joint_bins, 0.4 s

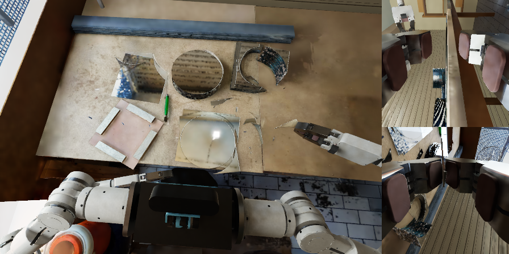R joints 43 -23 -4 -104 -35 -88 35, 370 -453 280, 47 82 -32, 8 32 94, 17. L joints 129 46 -55 -102 29 -50 64, 146 98 5, 25 -97 1, 3 0 -100, 51. Camera 68 -9 1088, 31 2 -95, 8 -100 1

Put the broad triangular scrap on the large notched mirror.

143 190 155 114 120 129 184 43 128 128 128 128 128 128 128 127
